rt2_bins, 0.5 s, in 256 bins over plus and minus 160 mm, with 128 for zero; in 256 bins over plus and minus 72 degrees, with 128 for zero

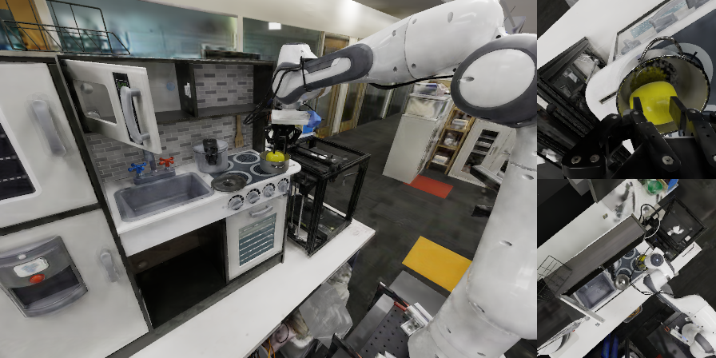R 657 -29 603, 15 -5 -99, 55 84 4, 37. Camera 88 518 910, 66 -58 -48, -64 -77 5

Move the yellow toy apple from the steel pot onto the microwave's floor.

0 142 124 126 132 141 90 39
